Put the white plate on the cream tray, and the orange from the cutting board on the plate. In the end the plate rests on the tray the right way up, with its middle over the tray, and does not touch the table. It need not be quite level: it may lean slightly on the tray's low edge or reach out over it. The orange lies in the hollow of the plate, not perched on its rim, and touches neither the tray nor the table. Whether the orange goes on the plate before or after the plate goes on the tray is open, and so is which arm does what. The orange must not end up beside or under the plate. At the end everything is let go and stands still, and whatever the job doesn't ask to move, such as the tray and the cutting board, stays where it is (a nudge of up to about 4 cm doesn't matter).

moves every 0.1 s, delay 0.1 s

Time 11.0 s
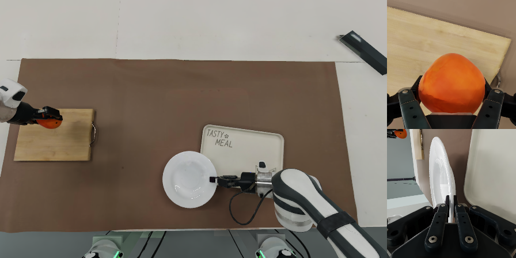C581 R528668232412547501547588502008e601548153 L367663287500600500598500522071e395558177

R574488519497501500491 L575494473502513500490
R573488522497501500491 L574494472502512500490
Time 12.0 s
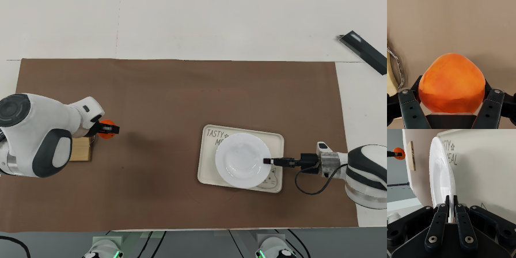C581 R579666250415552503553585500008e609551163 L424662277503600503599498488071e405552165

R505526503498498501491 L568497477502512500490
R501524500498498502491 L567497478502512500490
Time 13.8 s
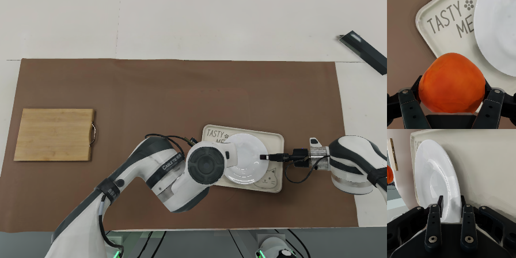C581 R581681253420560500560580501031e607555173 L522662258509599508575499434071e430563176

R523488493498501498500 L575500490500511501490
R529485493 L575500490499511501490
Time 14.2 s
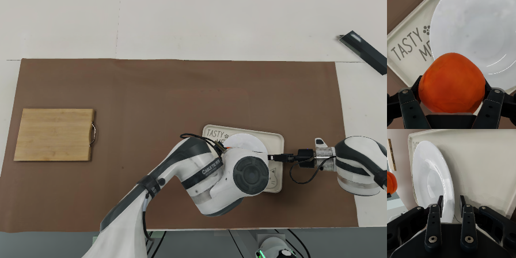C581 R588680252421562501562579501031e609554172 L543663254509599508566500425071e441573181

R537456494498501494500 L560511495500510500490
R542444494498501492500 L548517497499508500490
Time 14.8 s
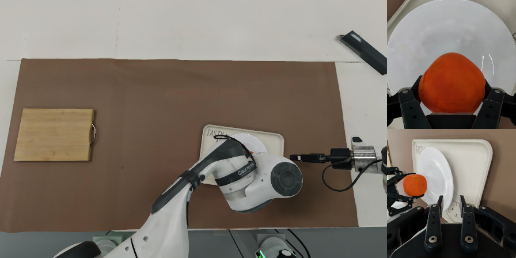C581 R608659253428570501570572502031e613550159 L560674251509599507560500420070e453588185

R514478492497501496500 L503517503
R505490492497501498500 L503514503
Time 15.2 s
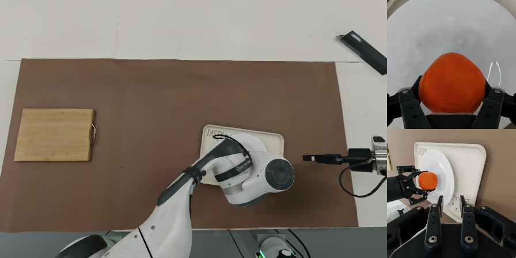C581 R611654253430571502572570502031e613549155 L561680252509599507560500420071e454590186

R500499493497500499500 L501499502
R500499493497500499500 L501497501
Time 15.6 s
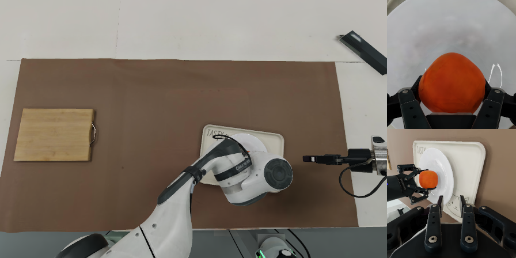C581 R611654252431572500572569501031e613549155 L561680252510599507560500420071e454591186

R499497497 L499485500501502500517
R499497498 L497475498500501500514
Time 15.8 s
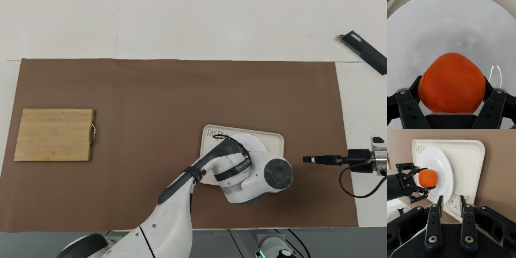C581 R611654251431572500572569500031e613549155 L561680252510599507559500419087e454591186

R499497499 L494457496
R499498499 L490444493
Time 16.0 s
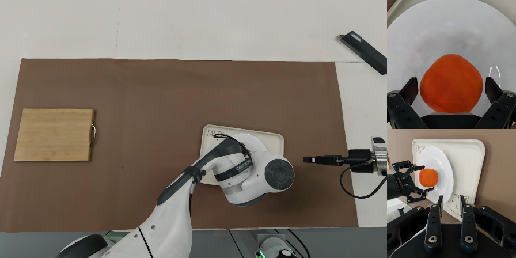C581 R611654251431572500572569500031e613549155 L562676253511599509559500419088e453589185

L480437490
L472437487497499502500
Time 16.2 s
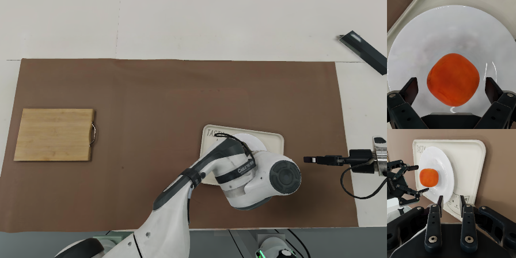C581 R611653251431572500572569500031e613549154 L561667254511599510559502419088e452586184

R499502499 L450449485495496503500
R499502499 L430463483493494504500
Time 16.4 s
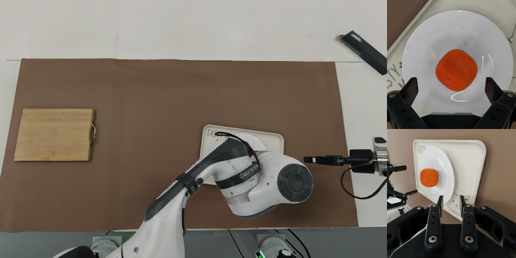C581 R611653251431572500572569500031e613549154 L557657254510599511560503420088e449581182

R499502499 L412475481492492505500
L402481479491491505500
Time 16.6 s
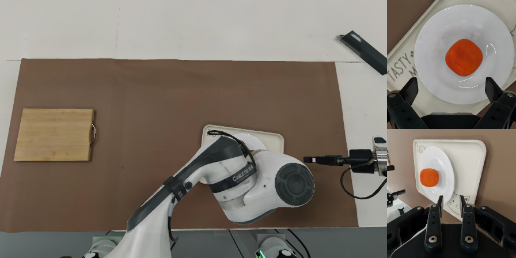C581 R611653251431572500572569500031e613549154 L548653254508599510563502422088e443574180

L397483476492491505500
L397483473492491505500
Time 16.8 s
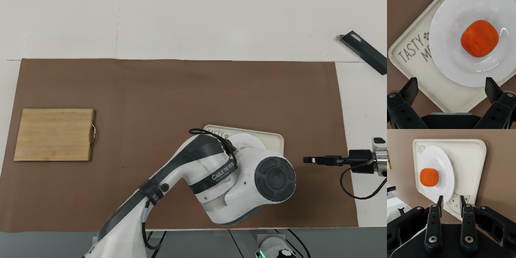C581 R611653251431572500572569500031e613549154 L534650254506600507566501425088e436567177

L406485472493492505500
L415487473494493504500
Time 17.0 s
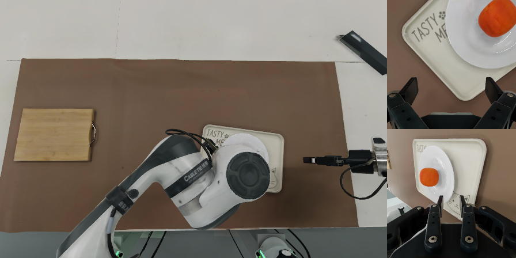C581 R611653251431572500572569500031e613549154 L521647253503600505569501428088e429561173

L434491475495494503500
L450494477495495502500
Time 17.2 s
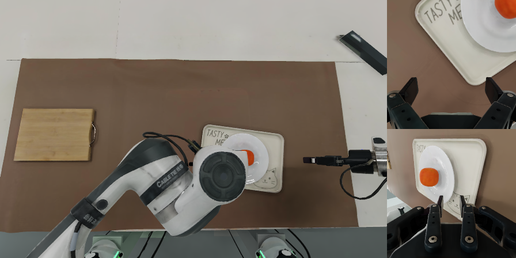C581 R611653251431572500572569500031e613549154 L510645252501600504572502430088e424557168

L469498479495497501500
L482501481496498500500
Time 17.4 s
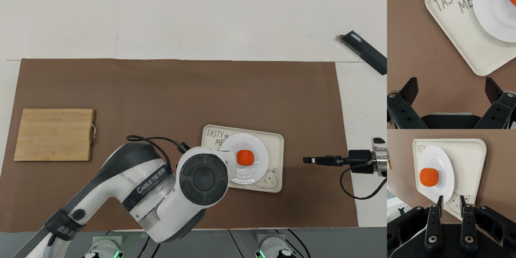C581 R611653251431572500572569500031e613549154 L505644251500600503573502432088e422555165

L491502484496499500500
L494502485496499500500
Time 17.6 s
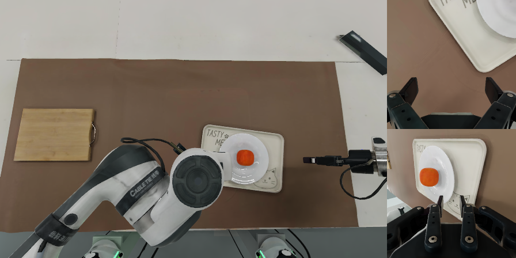C581 R611653251431572500572569500031e613549154 L504644250499600503573503432088e421554164

L495501487496499499500
L495500487496499499500
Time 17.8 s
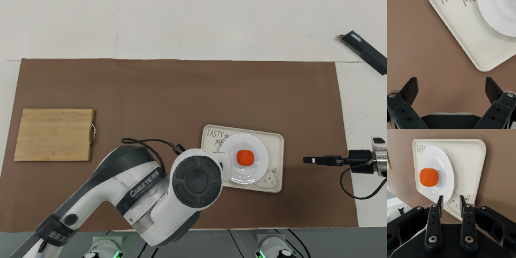C581 R611654251431572500572569500031e613549154 L504644249499600502573502432088e421554164

L495500489
L495499492
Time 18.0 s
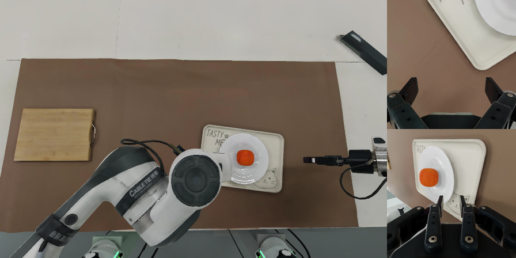C581 R611654251431572500572569500031e613549154 L503645248500600500574500432088e421554163

L496498495
L498499498
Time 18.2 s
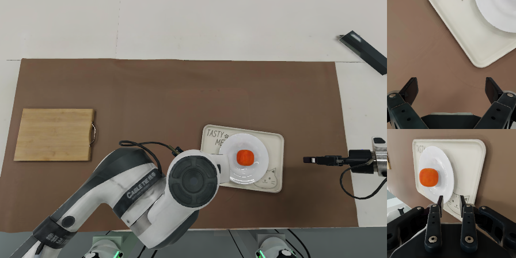C581 R611654251431572500572569500031e613549154 L502644247500600500574500432088e420554163

hold
hold
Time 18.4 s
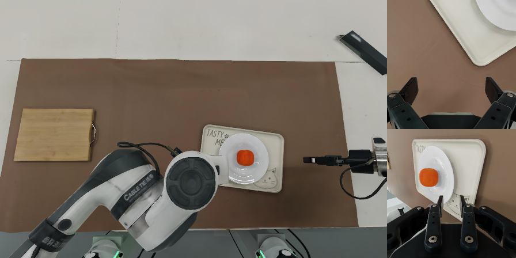C581 R611654251431572500572569500031e613549154 L502644246500600500574500432088e420553162

hold
L502501501
L502501501
L502501501
L502501501
L502501501
L502501501
L502501501
L502501501
L502501501
L502501501
L502501501
L501500501
L501500502
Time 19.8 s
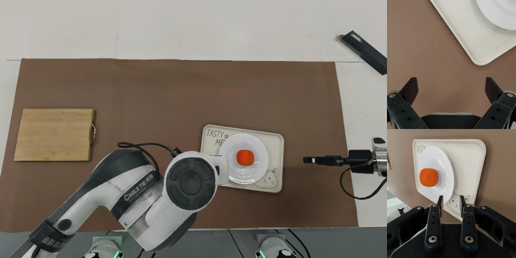C581 R611654251431572500572569500031e613549154 L502644246500600499574500432088e420553162

L501499502
L501499502
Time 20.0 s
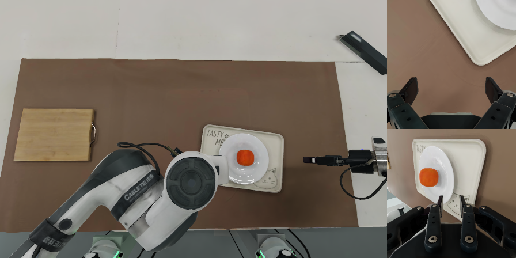C581 R611654251431572500572569500031e613549154 L502644246500600499574500432088e420553162

L501499502
hold
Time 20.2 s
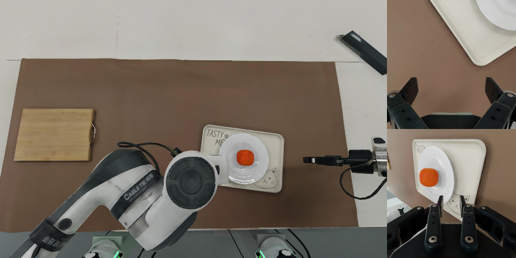C581 R611654251431572500572569500031e613549154 L502644246500600499574500432088e420553162

done
